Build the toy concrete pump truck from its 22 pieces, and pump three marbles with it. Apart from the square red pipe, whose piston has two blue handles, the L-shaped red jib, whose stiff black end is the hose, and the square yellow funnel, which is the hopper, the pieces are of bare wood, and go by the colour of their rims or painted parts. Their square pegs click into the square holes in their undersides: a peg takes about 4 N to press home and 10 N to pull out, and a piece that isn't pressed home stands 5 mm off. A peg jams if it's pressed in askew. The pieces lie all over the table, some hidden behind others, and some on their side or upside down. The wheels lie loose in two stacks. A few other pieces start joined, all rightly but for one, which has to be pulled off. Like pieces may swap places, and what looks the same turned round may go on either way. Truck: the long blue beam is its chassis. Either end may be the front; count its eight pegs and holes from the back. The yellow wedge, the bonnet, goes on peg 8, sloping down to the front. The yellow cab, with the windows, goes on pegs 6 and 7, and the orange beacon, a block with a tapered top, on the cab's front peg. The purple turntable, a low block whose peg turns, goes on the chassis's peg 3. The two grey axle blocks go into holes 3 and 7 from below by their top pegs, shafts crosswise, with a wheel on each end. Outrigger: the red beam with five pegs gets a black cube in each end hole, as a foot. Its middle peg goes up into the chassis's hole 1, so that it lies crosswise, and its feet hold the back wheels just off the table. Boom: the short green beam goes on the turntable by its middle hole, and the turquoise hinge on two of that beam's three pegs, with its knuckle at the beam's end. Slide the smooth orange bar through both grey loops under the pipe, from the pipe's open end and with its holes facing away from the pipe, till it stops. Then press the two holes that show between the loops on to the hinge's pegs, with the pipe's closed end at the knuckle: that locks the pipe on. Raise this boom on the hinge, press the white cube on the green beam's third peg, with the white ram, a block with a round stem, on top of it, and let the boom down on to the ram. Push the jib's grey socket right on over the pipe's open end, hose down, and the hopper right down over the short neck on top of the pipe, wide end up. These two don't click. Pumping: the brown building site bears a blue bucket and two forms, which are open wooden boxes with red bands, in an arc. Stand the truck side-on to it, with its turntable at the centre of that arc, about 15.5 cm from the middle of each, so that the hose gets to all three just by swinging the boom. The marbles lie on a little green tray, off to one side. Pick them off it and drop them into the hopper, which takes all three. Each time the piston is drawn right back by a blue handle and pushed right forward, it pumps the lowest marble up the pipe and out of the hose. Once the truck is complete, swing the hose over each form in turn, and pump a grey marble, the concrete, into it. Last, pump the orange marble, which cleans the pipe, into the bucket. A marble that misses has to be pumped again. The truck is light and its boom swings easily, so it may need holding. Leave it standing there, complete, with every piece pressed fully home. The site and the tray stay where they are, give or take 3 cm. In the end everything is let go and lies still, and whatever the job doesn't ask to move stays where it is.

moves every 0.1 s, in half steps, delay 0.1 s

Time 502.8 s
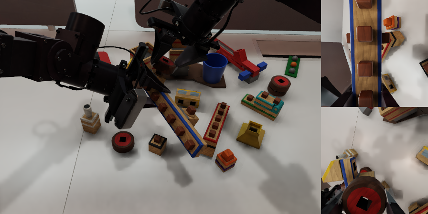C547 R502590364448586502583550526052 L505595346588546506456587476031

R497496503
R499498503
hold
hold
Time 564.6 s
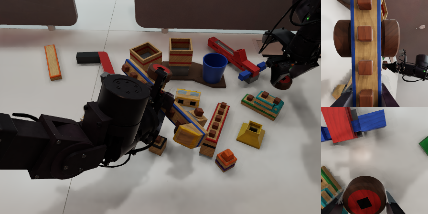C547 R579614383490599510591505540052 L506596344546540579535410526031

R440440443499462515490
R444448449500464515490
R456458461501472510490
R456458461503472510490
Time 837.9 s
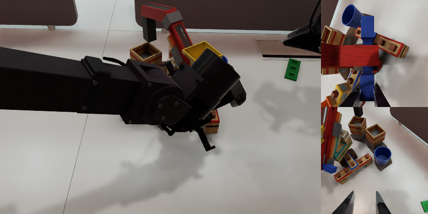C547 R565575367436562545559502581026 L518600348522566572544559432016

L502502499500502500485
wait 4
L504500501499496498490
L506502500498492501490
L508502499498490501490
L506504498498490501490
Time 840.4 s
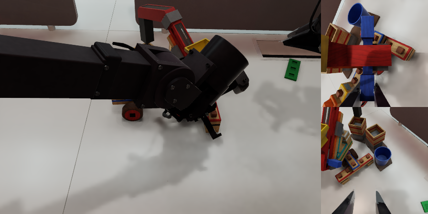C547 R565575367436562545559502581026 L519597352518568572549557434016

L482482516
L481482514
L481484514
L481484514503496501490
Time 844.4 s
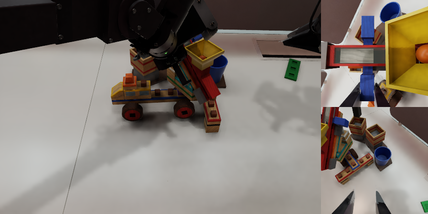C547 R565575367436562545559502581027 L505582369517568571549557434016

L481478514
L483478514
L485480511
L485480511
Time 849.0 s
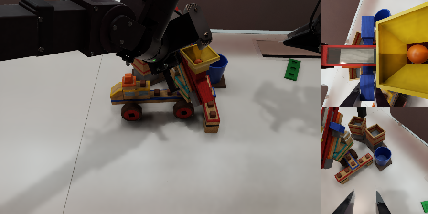C547 R565575367436562545559502581027 L506584368530565570537560429016

L511524482494516502490
L511522482494516502490
L511522482494516502490
L510524480494518502490
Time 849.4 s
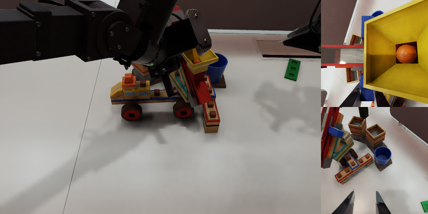C547 R565575367436562545559502581027 L506586366534565568533560427016

L509522482494516502490
L509522482494516502490
L508524481496516501490
L509522482494514502490
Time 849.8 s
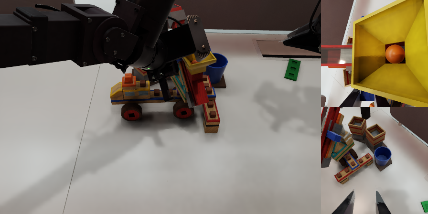C547 R565575367436562545559502581027 L507587365539564566527560425016

L507522483494516502490
L506524479494518502490
L508522481494516502490
L507522481494514502490
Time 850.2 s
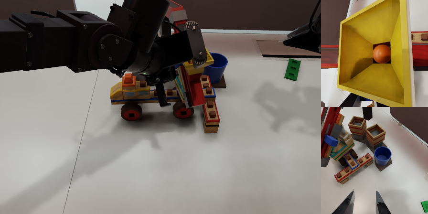C547 R565575367436562545559502581027 L507589363542565563522560423016

L507524481496516501490
L507522481494514502490
L507520481494514502490
L506522479496516501490
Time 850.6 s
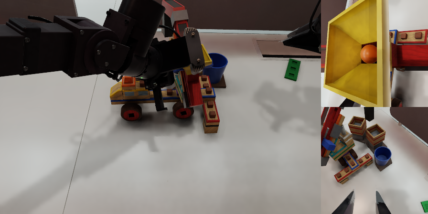C547 R565575367436562545559502581027 L507590362545565561519560423016

L507522481494516500490
L505522482494514502490
L506522479496516501490
L506522479496514501490
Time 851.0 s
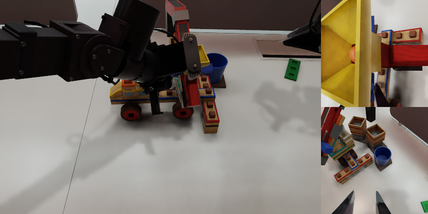C547 R565575367436562545559502581027 L507592360549565558514561422016

L505520482496514499490
L505520482496514501490
L507520481494514502490
L505520482494512502490
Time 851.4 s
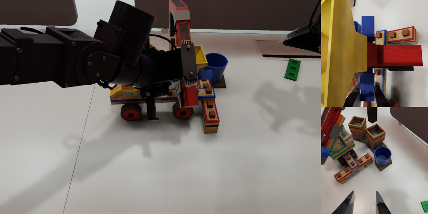C547 R565575367436562545559502581027 L507594358552564556510561421016

L503522478494514500490
L502522480496512499490
L504520480496512499490
L504520480496512501490
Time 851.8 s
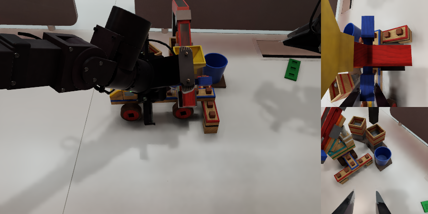C547 R565575367436562545559502581027 L506595356554564554507561421016

L504518480496512501490
L504518480496512501490
L504520480496512499490
L504518480494510500490
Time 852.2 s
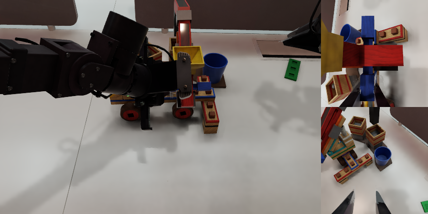C547 R565575367436562545559502581027 L506597355556564553504561421016

L505520477494508500490
L507524475494508502490
L507524475494508502490
L507522477494506502490
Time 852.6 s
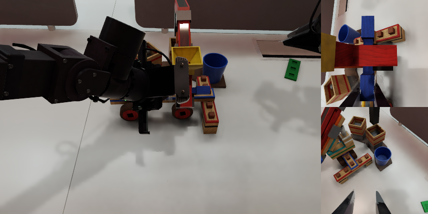C547 R565575367436562545559502581027 L506598353556564552503561421016

L507522477494506500490
L507520477494506500490
L507518481494506500490
L506514486494506502490
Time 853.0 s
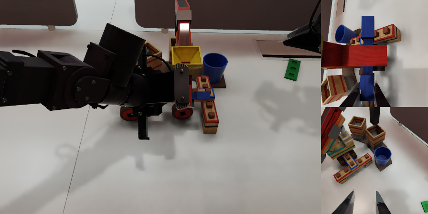C547 R565575367436562545559502581027 L506600351557564552503561421016

L507514487494506502490
L507514487494506502490
L507514487494506502490
L507514487494506502490
L507512487496504499490
L507512487496504499490
L505510490496504499490
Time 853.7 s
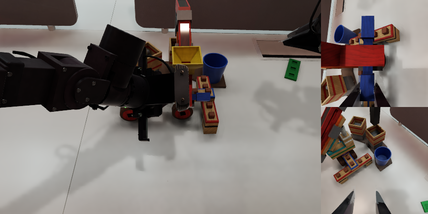C547 R565575367436562545559502581027 L506600351557565551502561421016

L500500500500500500490
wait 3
L499502498500502500490
L499504496498504501490
L498506494
L497506490496506501490
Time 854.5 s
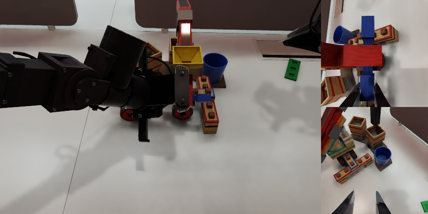C547 R565575367436562545559502581027 L506600350557565550502560420016

L498506492
L498506494
L498500501
L499498503
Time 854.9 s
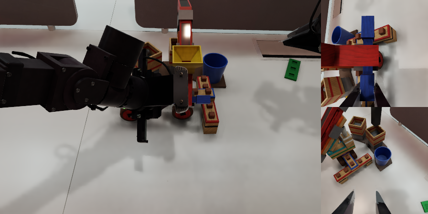C547 R565575367436562545559502581027 L506600350558565549500560420016

L500496506
L499492511
L500492513
L499490517
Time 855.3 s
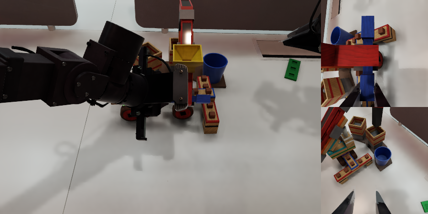C547 R565575367436562545559502581027 L506600351558567547499558419016

L498486520
L496484520
L497484524504496499490
L496482527506496498490
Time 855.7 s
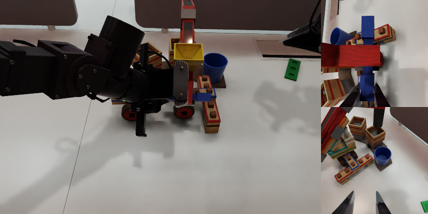C547 R565575367436562545559502581027 L506599352559567545497557418016

L497482524506496498490
L497482524506496498490
L496480527506494498490
L495482525506496498490
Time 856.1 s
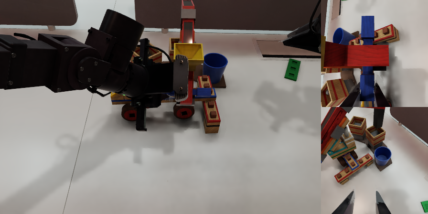C547 R565575367436562545559502581027 L506598354559567545498557418016

L496480527506496498490
L498478526506496498490
L498480526506496498490
L498480526506496498490
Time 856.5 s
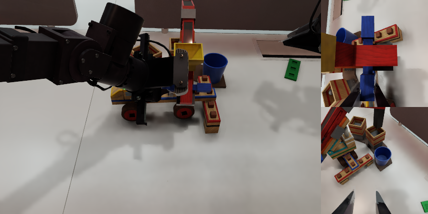C547 R565575367436562545559502581027 L506596356559567545497557418016

L498478526506496498490
L498480526506496498490
L496478527506494498490
L496476528508494498490
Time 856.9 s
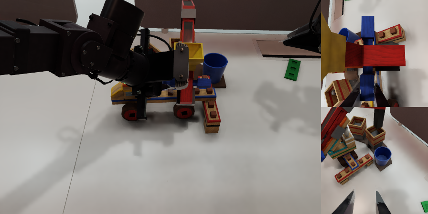C547 R565575367436562545559502581027 L506595358559568544497556417016

L496478527508496498490
L496476528508496498490
L497474530508496499490
L496474528508494499490
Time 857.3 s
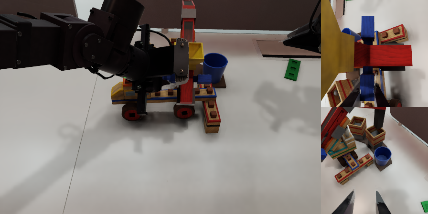C547 R565575367436562545559502581027 L506594360559568544497556417016

L496476528508494498490
L495474529508494498490
L496474528508496498490
L496474528508496498490
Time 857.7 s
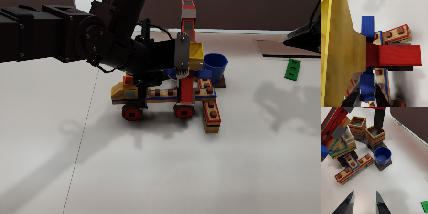C547 R565575367436562545559502581027 L506592362559568544497556417016

L496474528508496498490
L496474528508494498490
L496472528508494498490
L495472529508494498490
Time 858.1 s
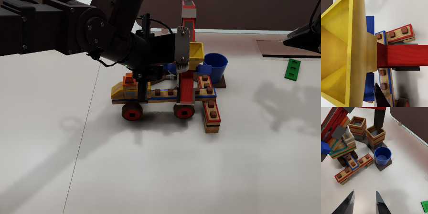C547 R565575367436562545559502581027 L507591364558568544497556417016

L495472529510496497490
L495472529510496497490
L495470531510494497490
L495470531510494497490
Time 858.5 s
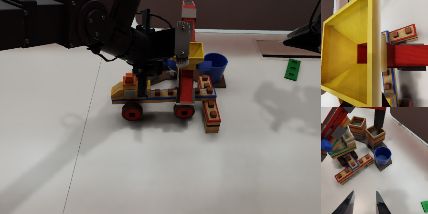C547 R565575367436562545559502581027 L507590366559568544497556417016

L495470531508494498490
L495470531508494498490
L495472529508494498490
L494472527510496497490
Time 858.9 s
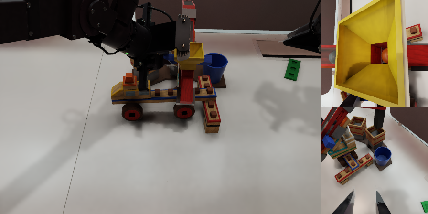C547 R565575367436562545559502581027 L507588368558569544497556417016

L495470529510496497490
L495470529510494497490
L495470529508494498490
L493470530508494498490
